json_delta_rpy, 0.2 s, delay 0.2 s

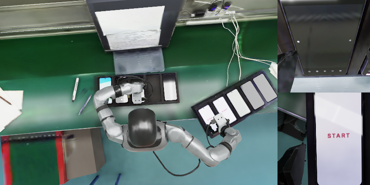R 27 -400 90, 43 20 -88, 43 -90 0, 79. L 264 23 43, 21 1 -98, 2 100 2, 80. Camera 40 26 1257, 15 -1 -99, -7 -100 0

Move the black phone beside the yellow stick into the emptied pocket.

{"right": {"grip": 1.00}, "left": {"position": {"x": 0.3, "y": -0.1, "z": 0.0}, "rotation": {"roll": 0.1, "pitch": -0.1, "yaw": 0.1}}}
